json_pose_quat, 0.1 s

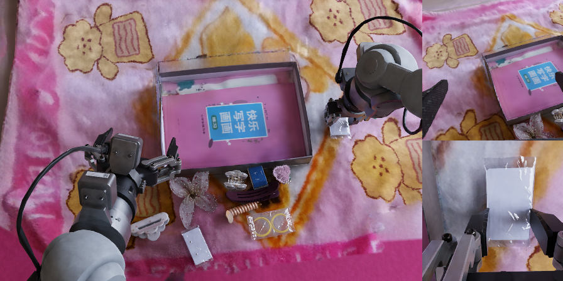R 567 -176 17, 11 1 -99, 6 -100 0, 42. L 430 212 264, 82 -12 -56, -14 -99 0, 100. Camera 94 94 1064, 38 1 -93, 2 -100 0
{"right": {"position": [0.567, -0.176, 0.017], "rotation": [0.001, -0.998, -0.028, -0.053], "gripper": 0.042}, "left": {"position": [0.430, 0.212, 0.264], "rotation": [0.033, 0.880, -0.063, 0.469], "gripper": 0.100}}

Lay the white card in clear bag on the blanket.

{"right": {"position": [0.567, -0.175, 0.018], "rotation": [0.001, -0.998, -0.029, -0.053], "gripper": 0.059}}
